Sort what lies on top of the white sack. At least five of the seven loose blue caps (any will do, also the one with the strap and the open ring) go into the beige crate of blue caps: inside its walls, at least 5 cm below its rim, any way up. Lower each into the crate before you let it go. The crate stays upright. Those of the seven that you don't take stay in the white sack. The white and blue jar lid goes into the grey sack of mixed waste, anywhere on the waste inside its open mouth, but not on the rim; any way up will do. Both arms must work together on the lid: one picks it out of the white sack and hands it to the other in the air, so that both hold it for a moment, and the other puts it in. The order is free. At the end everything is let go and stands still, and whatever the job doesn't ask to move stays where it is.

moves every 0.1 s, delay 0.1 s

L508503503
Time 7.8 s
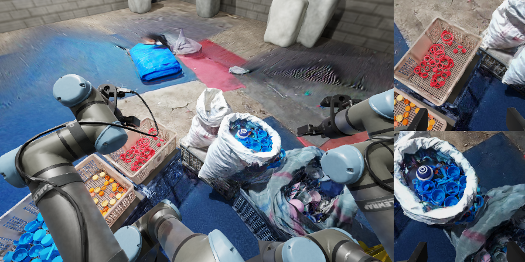C548 R614631360503588548600500495088 L431629369501587549600501495088

L515507506499500500500
L535516514497499499500
L549522519495498499500
L565528525494498498500
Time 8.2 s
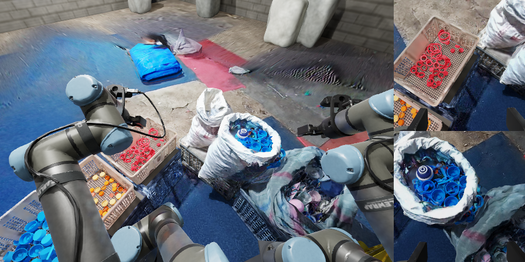C548 R614631360503588548600500495088 L436631371501588548600501495088

L567529526494498499500
L569531528494498498500
L570531527494498499500
L570530528494498498500
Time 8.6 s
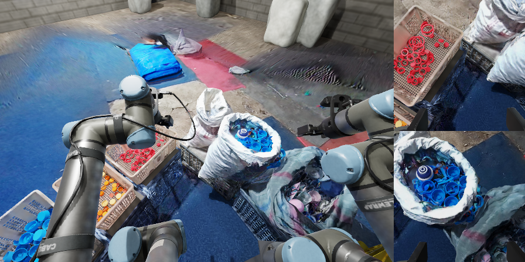C548 R614631360503588548600500495088 L463643381502591541600499498088

L570529527494499499500
L569530528494498499500
L569529527494498499500
L570530528493498499500
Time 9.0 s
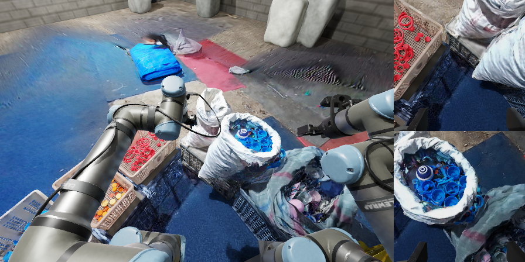C548 R614631360503588548600500495088 L488654391503594533600497500088

L570529528494498498500
L570531528494498499500
L570531527494498499500
L570530528494498499500
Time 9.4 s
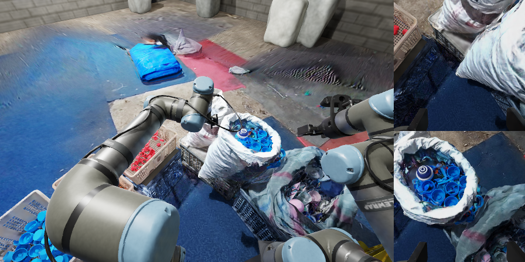C548 R614631360503588548600500495088 L513665401504596526600495503088

L569530527494498499500
L570531527494498499500
L571531527493498499500
L570530527493498499500
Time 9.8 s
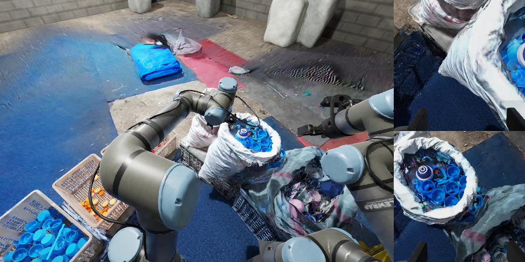C548 R614631360503588548600500495088 L538676410504598519600495506088

L570530527493498499500
L568530526494498499500
L566530525494498499500
L555525521495498499500
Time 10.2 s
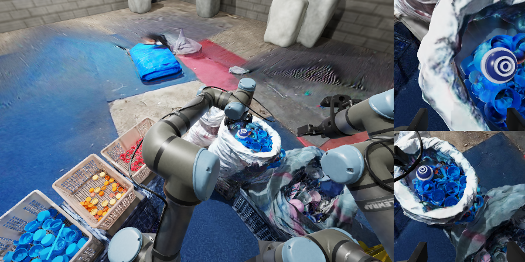C548 R614631360503588548600500495088 L563686420505599511599494509088

L546521517496499500500
L529514510
L521511507498500500500
L508505503
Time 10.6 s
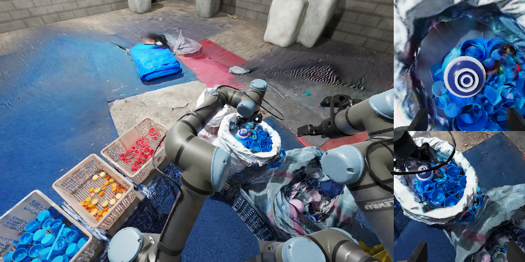C548 R614631360503588548600500495088 L578693426505600507599494510088

L504503502
hold
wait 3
L499508505499500501500
L498516511497500503500
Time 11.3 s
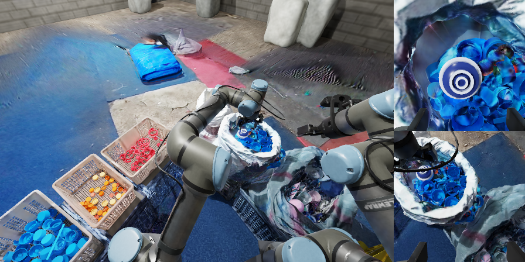C548 R614631360503588548600500495088 L580694426505600506599494511088

L497529516496500504500
L496535518495500505500
L497540512497500503500
L498538507
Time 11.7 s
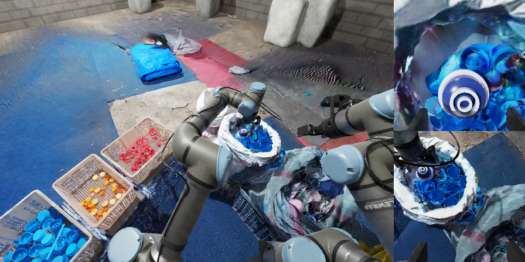C548 R614631360503588548600500495088 L579704431501600501599499511088

L499530501
L499522501
L499511500499500501460
L499505500499500501460
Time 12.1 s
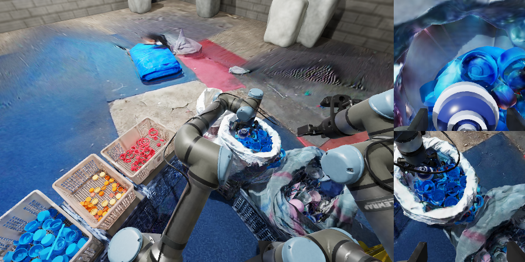C548 R614631360503588548600500495088 L579713432500600500599500511087

L499501500500500500460
L500501500500500500460
L500500500500500500460
L500498500500500500460
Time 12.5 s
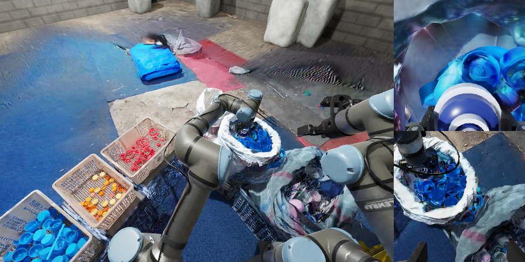C548 R614631360503588548600500495088 L579714432500600500599500511072

hold
hold
hold
hold
